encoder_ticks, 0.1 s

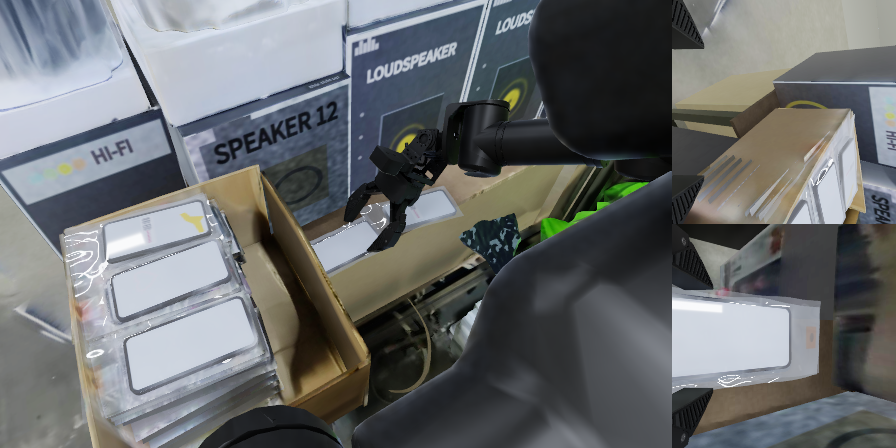R joints -45 -33 70 -55 -19 -3 55, 484 -93 33, 0 65 -76, 100 0 0, 90. L joints 30 27 65 -103 9 22 -86, 265 548 254, 71 -42 -57, -49 -87 4, 108. Camera 15 210 778, 55 -29 -78, -50 -87 -2
1534,1671,2846,1418,1829,2012,2669,90,2384,2351,2783,881,2147,2298,1067,108

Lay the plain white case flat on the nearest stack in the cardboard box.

1535,1671,2847,1420,1832,2012,2668,91,2384,2351,2783,881,2147,2298,1067,108
